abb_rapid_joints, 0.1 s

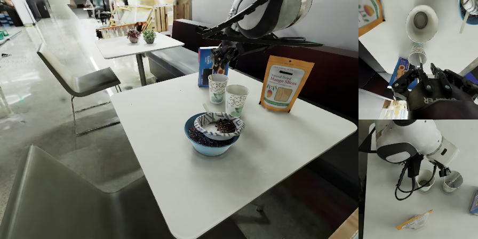R joints -5 13 4 -134 -6 174 5, 629 -7 178, 44 -1 -90, 2 100 0, 32. Camera 121 441 422, 71 -37 -60, -48 -88 -4
MoveAbsJ [-5.3,13.1,3.9,-133.7,-6.3,173.6,4.6], vmax, fine, tool0;
g_MoveTo 32.0;

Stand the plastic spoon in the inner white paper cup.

MoveAbsJ [-2.0,11.5,5.4,-129.2,-4.2,154.0,9.2], vmax, fine, tool0;
g_MoveTo 31.8;
